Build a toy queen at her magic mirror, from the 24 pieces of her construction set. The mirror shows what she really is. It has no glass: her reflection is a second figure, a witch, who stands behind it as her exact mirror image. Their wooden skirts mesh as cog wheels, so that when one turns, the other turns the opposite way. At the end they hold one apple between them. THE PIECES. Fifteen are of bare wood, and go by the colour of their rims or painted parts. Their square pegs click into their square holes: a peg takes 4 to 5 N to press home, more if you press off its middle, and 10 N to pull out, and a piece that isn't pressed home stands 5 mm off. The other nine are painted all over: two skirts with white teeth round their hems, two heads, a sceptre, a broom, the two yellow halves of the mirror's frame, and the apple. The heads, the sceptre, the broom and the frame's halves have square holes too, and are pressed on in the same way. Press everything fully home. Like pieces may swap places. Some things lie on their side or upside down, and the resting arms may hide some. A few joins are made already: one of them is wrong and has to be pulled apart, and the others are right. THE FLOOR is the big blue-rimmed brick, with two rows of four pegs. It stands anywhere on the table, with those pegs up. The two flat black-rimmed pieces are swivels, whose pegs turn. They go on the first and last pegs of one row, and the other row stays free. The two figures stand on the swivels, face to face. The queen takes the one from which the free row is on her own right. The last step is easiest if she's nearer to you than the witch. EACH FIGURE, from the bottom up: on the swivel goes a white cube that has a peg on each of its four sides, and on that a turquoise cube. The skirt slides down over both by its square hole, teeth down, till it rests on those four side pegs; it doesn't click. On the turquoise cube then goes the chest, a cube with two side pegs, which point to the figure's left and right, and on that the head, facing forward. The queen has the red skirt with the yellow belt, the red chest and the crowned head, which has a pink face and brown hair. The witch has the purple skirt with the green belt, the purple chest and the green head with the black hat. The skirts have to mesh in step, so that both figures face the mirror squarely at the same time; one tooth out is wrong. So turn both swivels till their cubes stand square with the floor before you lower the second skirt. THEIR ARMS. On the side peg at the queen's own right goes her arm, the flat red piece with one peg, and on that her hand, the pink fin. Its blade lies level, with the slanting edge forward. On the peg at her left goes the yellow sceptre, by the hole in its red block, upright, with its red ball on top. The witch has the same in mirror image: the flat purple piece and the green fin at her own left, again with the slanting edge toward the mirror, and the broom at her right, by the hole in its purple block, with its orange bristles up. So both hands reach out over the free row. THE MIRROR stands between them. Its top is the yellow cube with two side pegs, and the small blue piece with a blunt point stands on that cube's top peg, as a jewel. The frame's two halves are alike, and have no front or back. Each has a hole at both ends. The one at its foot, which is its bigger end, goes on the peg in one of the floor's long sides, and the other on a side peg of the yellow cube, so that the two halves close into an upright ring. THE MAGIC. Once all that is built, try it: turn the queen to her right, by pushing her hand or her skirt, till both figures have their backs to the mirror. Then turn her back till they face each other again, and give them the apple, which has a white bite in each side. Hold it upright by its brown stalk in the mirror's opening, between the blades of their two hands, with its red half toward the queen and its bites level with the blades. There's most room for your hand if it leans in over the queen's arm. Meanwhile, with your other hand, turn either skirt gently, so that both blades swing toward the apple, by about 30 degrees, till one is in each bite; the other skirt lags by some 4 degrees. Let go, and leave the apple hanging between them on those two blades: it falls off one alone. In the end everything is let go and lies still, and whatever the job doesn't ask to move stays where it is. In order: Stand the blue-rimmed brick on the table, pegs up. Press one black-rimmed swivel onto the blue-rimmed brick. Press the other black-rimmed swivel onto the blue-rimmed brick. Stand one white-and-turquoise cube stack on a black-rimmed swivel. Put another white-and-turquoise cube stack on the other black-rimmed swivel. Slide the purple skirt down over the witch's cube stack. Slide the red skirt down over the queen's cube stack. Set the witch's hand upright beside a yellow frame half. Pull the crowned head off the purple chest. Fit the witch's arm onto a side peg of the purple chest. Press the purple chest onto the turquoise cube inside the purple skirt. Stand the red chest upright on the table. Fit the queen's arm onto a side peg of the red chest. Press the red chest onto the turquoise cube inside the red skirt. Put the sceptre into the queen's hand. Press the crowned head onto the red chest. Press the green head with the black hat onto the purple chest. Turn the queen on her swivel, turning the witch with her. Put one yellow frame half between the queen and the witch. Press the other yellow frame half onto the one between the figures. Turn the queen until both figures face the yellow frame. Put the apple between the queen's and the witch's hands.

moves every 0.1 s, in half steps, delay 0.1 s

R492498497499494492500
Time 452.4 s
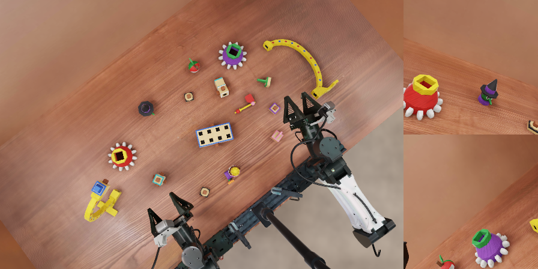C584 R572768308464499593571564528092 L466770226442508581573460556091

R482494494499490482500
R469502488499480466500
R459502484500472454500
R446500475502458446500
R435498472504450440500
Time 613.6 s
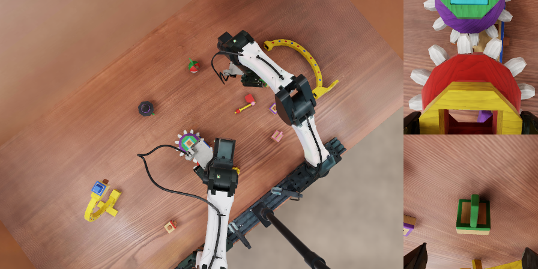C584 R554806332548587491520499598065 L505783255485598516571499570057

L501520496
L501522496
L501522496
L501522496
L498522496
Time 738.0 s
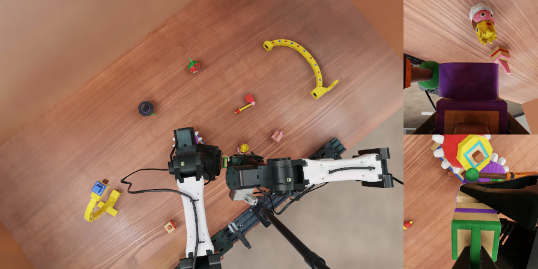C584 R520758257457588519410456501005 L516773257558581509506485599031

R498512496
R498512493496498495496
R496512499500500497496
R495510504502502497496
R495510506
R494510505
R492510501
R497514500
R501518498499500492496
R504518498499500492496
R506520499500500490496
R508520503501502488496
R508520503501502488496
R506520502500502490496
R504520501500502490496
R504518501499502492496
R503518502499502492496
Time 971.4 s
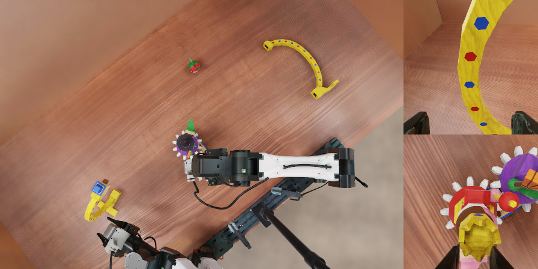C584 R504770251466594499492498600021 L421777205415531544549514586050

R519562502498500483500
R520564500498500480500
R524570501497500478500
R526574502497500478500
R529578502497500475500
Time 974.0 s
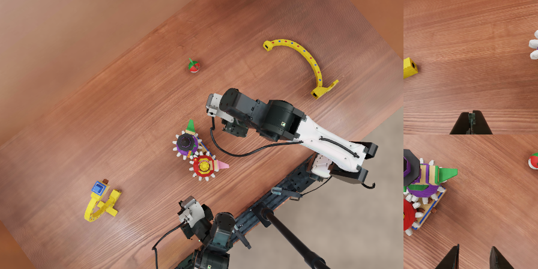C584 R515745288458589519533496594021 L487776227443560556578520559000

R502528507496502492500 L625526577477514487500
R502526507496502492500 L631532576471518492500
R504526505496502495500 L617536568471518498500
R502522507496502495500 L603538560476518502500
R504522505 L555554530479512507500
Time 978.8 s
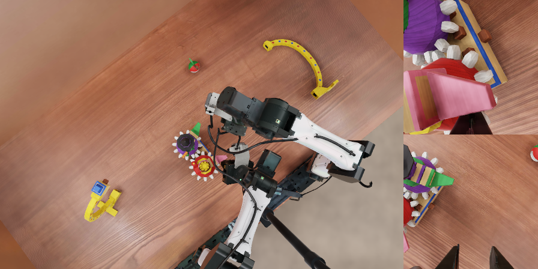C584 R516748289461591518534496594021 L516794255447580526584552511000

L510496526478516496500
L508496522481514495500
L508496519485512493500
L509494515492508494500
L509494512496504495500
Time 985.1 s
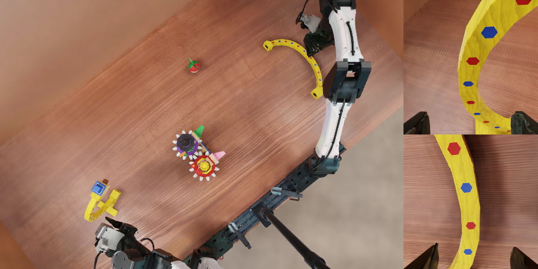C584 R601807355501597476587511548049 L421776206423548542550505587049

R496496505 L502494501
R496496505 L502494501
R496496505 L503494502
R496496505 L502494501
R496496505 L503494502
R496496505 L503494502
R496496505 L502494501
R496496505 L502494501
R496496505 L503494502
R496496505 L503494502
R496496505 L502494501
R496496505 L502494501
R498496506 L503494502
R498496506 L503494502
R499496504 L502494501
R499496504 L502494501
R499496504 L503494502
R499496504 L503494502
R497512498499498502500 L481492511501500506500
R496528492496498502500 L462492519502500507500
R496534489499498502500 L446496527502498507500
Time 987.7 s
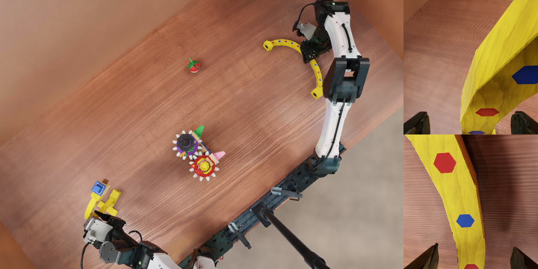C584 R601818352500596472587514548049 L409782210422548540549506587049

R498488499504498501500 L495478509505500506500
R500500497502500501500 L504490505503500502500
L505492506
L504490505
R497498498 L504490505
R497498498 L504490505
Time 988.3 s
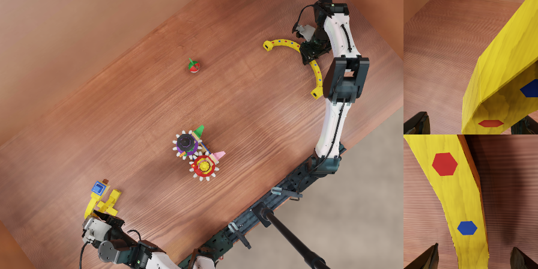C584 R601819351500596472586514548049 L409782210422548540549507587049

R500494497 L504490505
R500494497 L505490506
R500494500 L504492505
R500494500 L504492505
R500494500 L503492502
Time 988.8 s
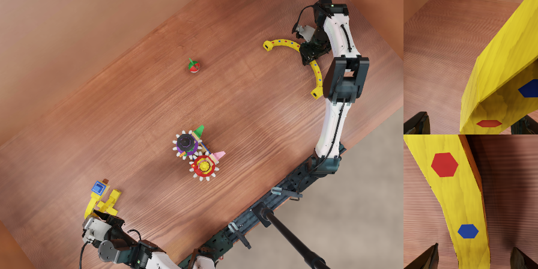C584 R601819351500596472586514548049 L409782211422548540549506587049

R499492502 L503492502
R498492499 L503492502
R499492502 L502492504
R500494500 L503492502
R499494502 L503492502
R500492500 L503492502
R500492500 L503492502
R500492500 L503494502
R499494502 L503496502
R499494502 L503498502
R499492502 L503498502
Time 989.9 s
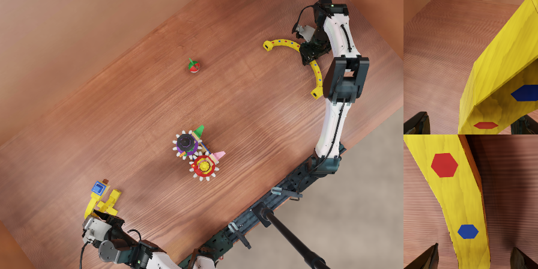C584 R601820351500596472586514548049 L410781211422547541549506587049

R500492500
R499494502
R499492502
R500492500
R500492500
R499494502
R499492502
R500492500
R499494502 L499490502500500503500
R499494502 L499482504502502504500
R500492500 L499484504
R500492500 L498490503
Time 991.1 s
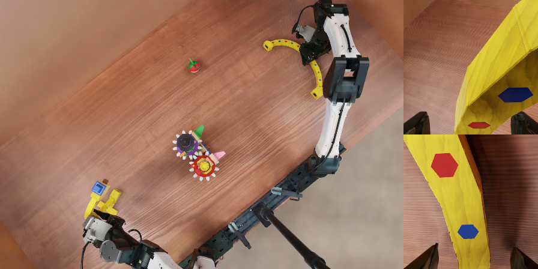C584 R601820351500596472586514548049 L410780211421545541549506587049

R500492500 L498500503
R499494502 L500506503498502499500
R499494502 L500508503
R500494500 L500510503
R500492500 L500510503
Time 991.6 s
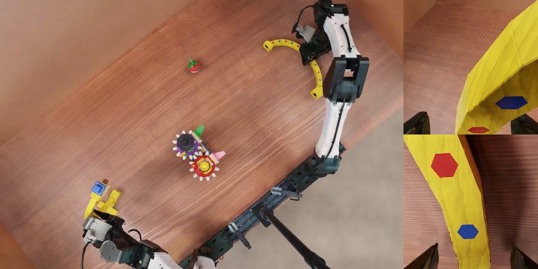C584 R601820351500596472586514548049 L410779211421545541549506587049

R500492500 L502510501
R500492500 L502510501
R499494502 L502510501
R499492502 L500510500
R499492502 L500510500
R499494502 L502510501
R499494502 L502510501
R499492502 L500510500
R500492500 L502510501
R500492500 L502510501
R499492502 L502510501
R499492502 L502510501
R499492502 L500510500
R500492503 L500510500
R499494502 L500510500
R500494503 L500510500
R499492502 L500510500
R500492500 L500508500
R499494502 L500508500
R499494502 L500508500
R500492500 L500508500
R500492500 L500508500
R500492500 L500508500
R499492502 L500508500
R500492500503500500460 L498508499500500497460
R500492500503500500460 L500506500500500497460
R499492502503500500473 L500506500500500497472
R500492500503500500485 L500506500500500497484
R500492500503500500485 L500506500500500497484
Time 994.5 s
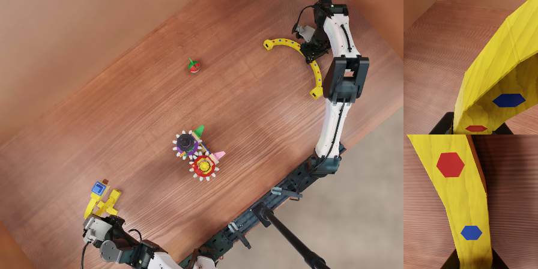C584 R601820351499596472586515548016 L410779211421545541549506587017

R500492500503500500485 L498506499500500497484
R500492500 L498506499
R500492500 L499504502
R499492502 L499504502
R500492503 L499504502
R500492503 L500504500
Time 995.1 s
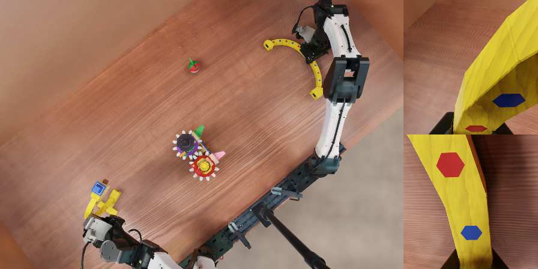C584 R601820351500596472586514548016 L410779211421545541549506587017

R500492503 L500504500
R500492503 L499504502
R500492503 L499504502
R500492503 L499504502
R499492504 L499504502
R499492504 L498504499
R499492504 L498504499
R499492504 L499504502
R499492504 L499504502
R499492504 L499504502
R499492504 L499504502
R500494503 L499504502
R502492504 L500504500
R500492503
R500494503
R499494504
R500492503
R500494503
R499494504
R500494503
R499470512507500501490 L495456504504500508490
R496446522513498500490 L488410506506500518490
R485438509515496497490 L511402516506504518490
R476436492515494494490 L530394526508506519490
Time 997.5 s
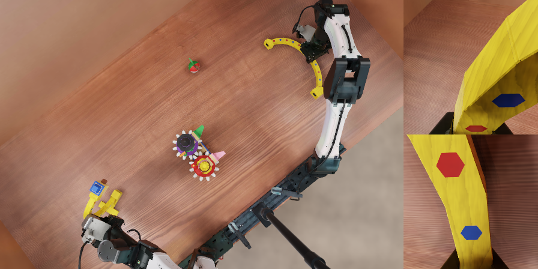C584 R601816352500597476586513549016 L411779212423549541550506587017

R453434479525488487490 L570414544508512516490
R436438475536486480490 L598438553506514512490
R417436466550486475490 L619456562507518511490
R409432460561488474490 L629476562507518508490
R407430453569492480490 L627478561509516507490
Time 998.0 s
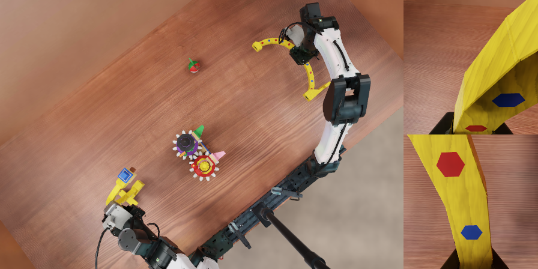C584 R584803347508599508579489561016 L434774226433550554565506576017

R409432454572496485490 L626474560511512509490
R413434455575502495490 L618474554514508508490
R414436458576506503490 L608478546515504509490
R415434459573510516490 L578494530514498508490
R417434461572512525490 L554506519511492506490
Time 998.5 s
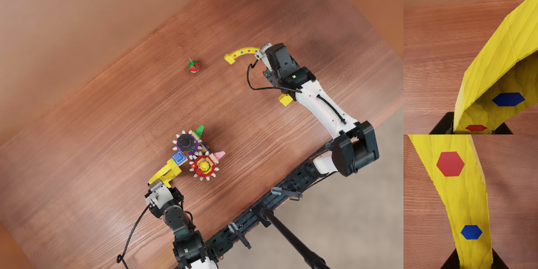C584 R559789338500580561574459554016 L464776242445550567580508559017

R418432462566514536490 L521506506512488504490
R418432462561516542490 L503502500512486504490
R419444465552516551490 L489492494515486504490
R420454466545514553490 L489486494512490504490
R430476466534514554490 L491486495510492503490
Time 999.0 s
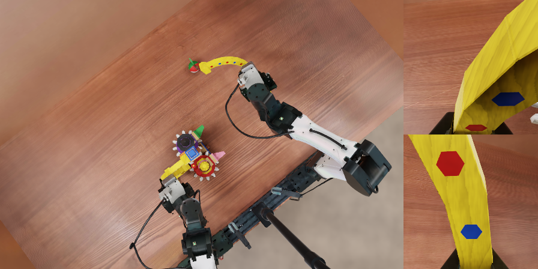C584 R534774330475540588587468539016 L468779243443548566578508562017

R435494470527512554490 L494486495510494503490
R444532474517512546490 L494486495510494503490
R450558476511510541490 L494486495510494503490
R458576480506508535490 L494486495510494503490
R464584482503506532490 L494486495510494503490
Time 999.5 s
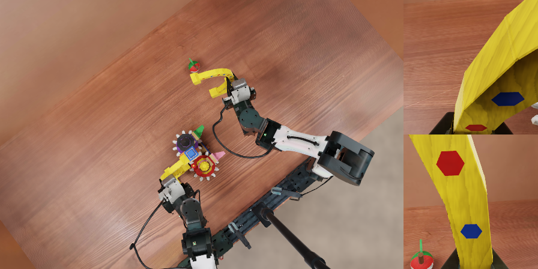C584 R518772324465508593593499536016 L468779243442548566578508562017

R474586485500506523490 L494486495509494505490
R481584488496506518490 L494486495509494505490
R491570493495506509490 L495486496508496503490
R498558496496506505490 L495486496508496503490
R501540498496506502490 L495486496508496503490
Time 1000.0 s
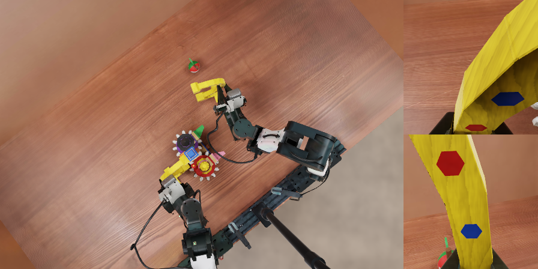C584 R513783322464501593593511536016 L468779243442547566577508563017

R503532500496506499490 L495486496508496503490
R502522501496504502490 L495486496508496503490
R500518500 L495486496506496502490
R500518500 L496486499506498502490
R500518500 L496484499507498501490
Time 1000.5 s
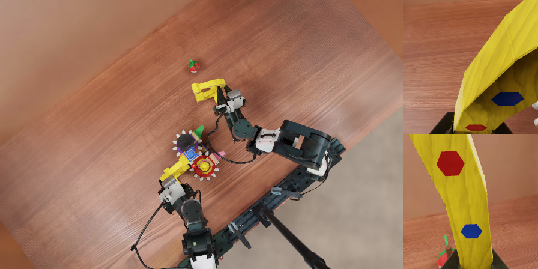C584 R514784322464501593593511535016 L467779243441547566577508564017

R500518500 L497486500507498501490
R500518500 L497486500507498501490
R500518500 L497486500507498501490
R499512502 L497486500507498501490
R499506502 L497486500507498501490
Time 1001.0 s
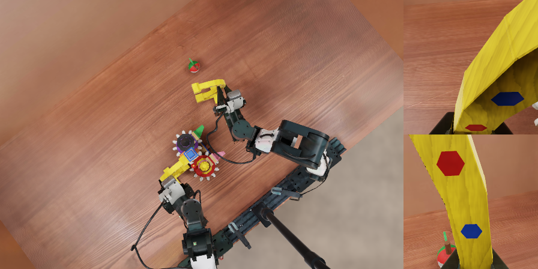C584 R514786322465502594593512534016 L467779243441547566577508564017

L497486500506498502490
L497484500506498502490
L497486500507498501490
L497486500507498501490
L497486500507498501490
R497496500 L497486500507498501490
R497496500 L497486500506500502490
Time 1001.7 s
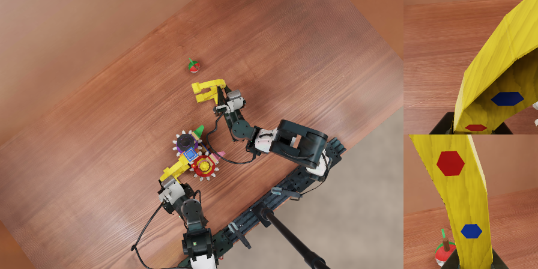C584 R514787322466503594593512534016 L467779242440547565577508564017

R497496500 L497486500506500502490
R497494500 L499486502
R497494500 L499486502
R496496502 L499488502
R496496502 L499486502
R496496502 L499488502
R496494502 L499488502
R496494502 L499488502
R496494502 L499488502
R497494500 L497488500
R496494502 L497490500
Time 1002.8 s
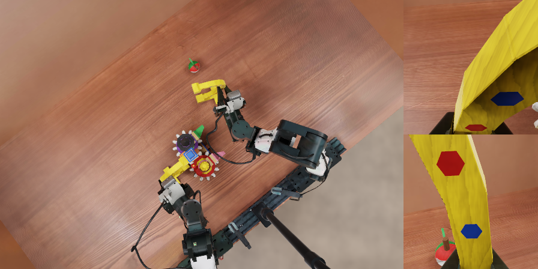C584 R514787322466503594593512534016 L467778243440545566577507564017

R496494502 L499494502
R496494502 L502496501
R496494502 L502496501
R492484501498500503490 L500506500
R489476501495498504490 L498516499499498502490
R490492500494498501490 L498518499
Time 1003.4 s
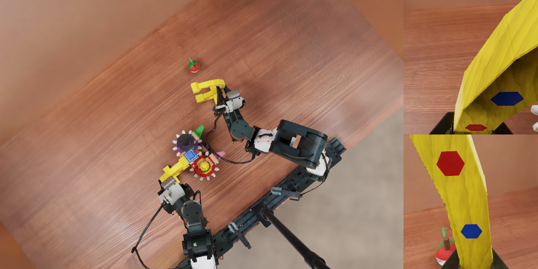C584 R513789322466507594594509533016 L467778243440544567576507564017

R493496499496500505490 L497516498
R493500499 L498510499
R496500499 L498508499
R504506498498500499490 L498506499
R508512496496500495490 L498504499
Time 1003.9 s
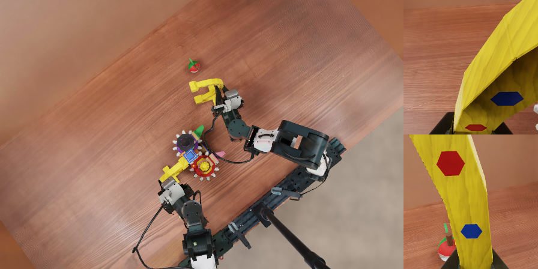C584 R512788322466507594593512533016 L467779242439544566576507565017

R508512496498500493490 L498504499
R508510496 L500504500
R508506496 L500504500
R508506496 L498504499
R508506496 L498504499
R508506496 L498504499
R508506496 L500504500
R508506496 L500504500
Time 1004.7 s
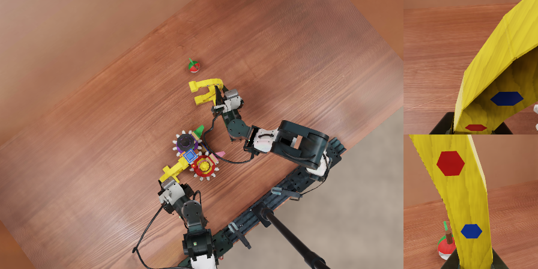C584 R512789322466508594594511533016 L467779242439544566576507565017

R510504497 L500504500
R507502498 L500504500
R507502498 L500504500
R507502498 L500504500
R507502498 L500504500
R507502498 L500504500
R507502498
R507502498
R506502499
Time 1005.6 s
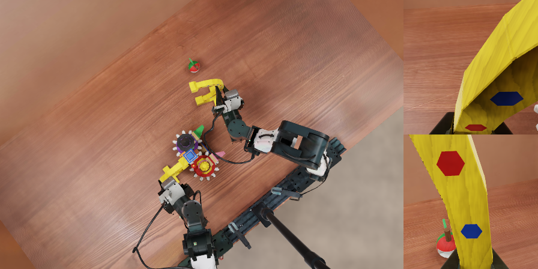C584 R513789321466508594594511533016 L467779242439544566576507565017

hold
hold
hold
R503502500500500500525 L499500502500500500524
R502502501500500500525 L497500500500500500524
R500500500500500500519 L500498500502500501518
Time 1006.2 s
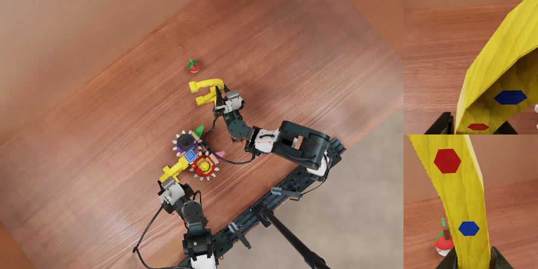C584 R514790321466509594594510533039 L467781242439545565576508565039

R496496502 L500494500
R496496502 L500494500
R496496502 L500494500
R502484491502500504500 L508476496507502501500
R506472479502500507500 L515458491512502501500
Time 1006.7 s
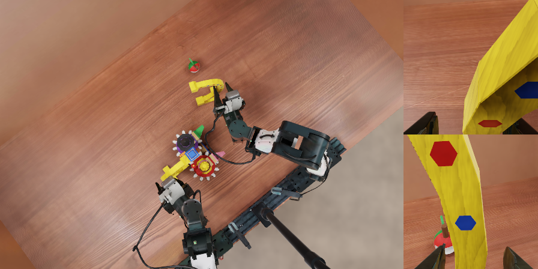C584 R514790321466509594594510533039 L467781242439546565575509565039

R512468461497496510500 L522442482511500499500
R516468449493492512500 L523432477509498495500
R521468443481486518500 L516436469501492486500
R524468443472482524500 L510442465494490478500
R525458446460480535500 L502456461483484464500
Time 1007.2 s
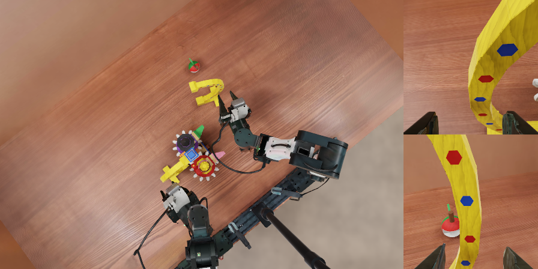C584 R520786310461517590592512538039 L472776233441556558576512564039

R518456448452476542500 L499466462476482453500
R505440448445476551500 L500468464478476440500
R491426450441476556500 L507476465481474430500
R491428447433482554510 L512476469492472423510
R489422446427486552510 L516476472499470420510
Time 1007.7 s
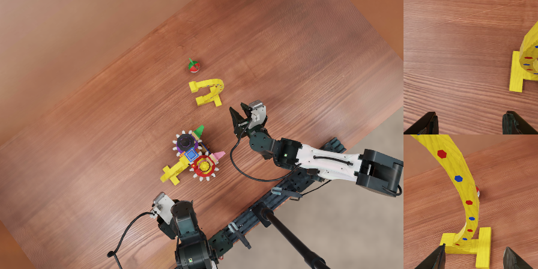C584 R527780299447540575584538539045 L470773218459588526564507577044

R496422444419492551505 L521478476507468419505
R501424440414496549500 L522478479511466420500
R504428437409502546500 L518476486520464422500
R503428434407504542500 L516476492525462426500
R502430433405510538500 L507480513531462428500
